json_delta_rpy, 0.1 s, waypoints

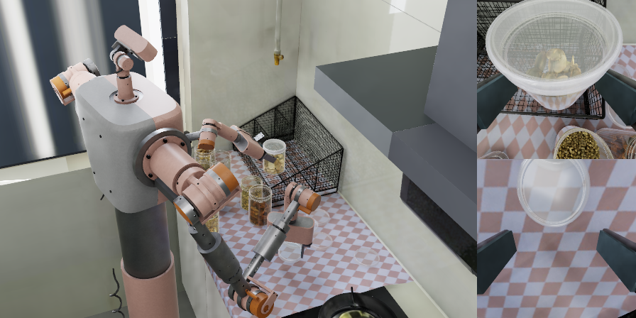R 382 -279 64, 12 10 -99, 64 -77 0, 78. L 558 65 195, 76 -16 -63, -21 -98 0, 77. Camera -549 -1267 1354, 49 67 -56, 81 -59 0

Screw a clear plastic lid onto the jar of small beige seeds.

{"right": {"position": {"x": -0.2, "y": -0.8, "z": -0.3}, "rotation": {"roll": -0.2, "pitch": 0.2, "yaw": 0.1}, "grip": 1.00}, "left": {"position": {"x": -1.0, "y": 0.4, "z": -1.4}, "rotation": {"roll": -0.1, "pitch": 0.3, "yaw": -0.9}, "grip": 0.91}}
